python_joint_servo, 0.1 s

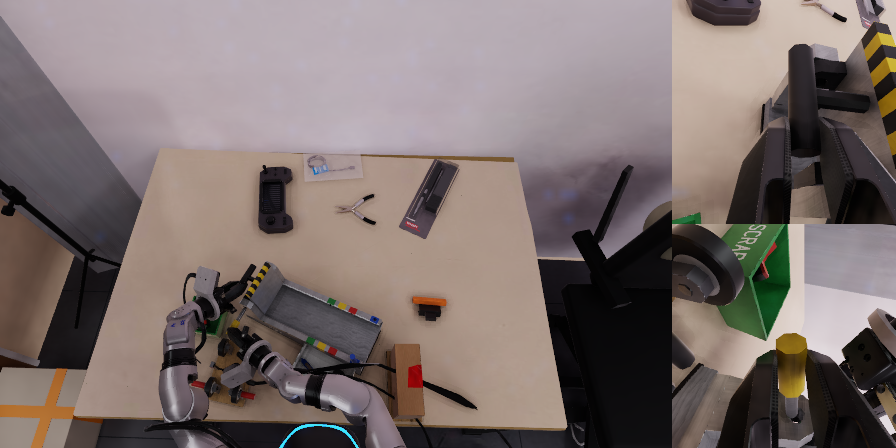R joints -88 9 88 37 -9 27 2, 315 238 99, 56 75 -35, 13 33 93, 16. L joints -71 59 -45 57 -71 35 -45, 424 231 126, 70 -54 -47, -37 -83 42, 17. Camera 67 -24 1099, 48 3 -88, 5 -100 -1
right.servo_j([-1.533, 0.161, 1.530, 0.641, -0.161, 0.478, 0.043])
right.gripper.move(0.016)
left.servo_j([-1.245, 1.030, -0.780, 0.989, -1.235, 0.606, -0.787])
left.gripper.move(0.017)

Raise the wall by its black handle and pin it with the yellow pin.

right.servo_j([-1.534, 0.161, 1.517, 0.629, -0.159, 0.477, 0.031])
right.gripper.move(0.000)
left.servo_j([-1.242, 1.028, -0.778, 0.987, -1.241, 0.614, -0.788])
left.gripper.move(0.000)
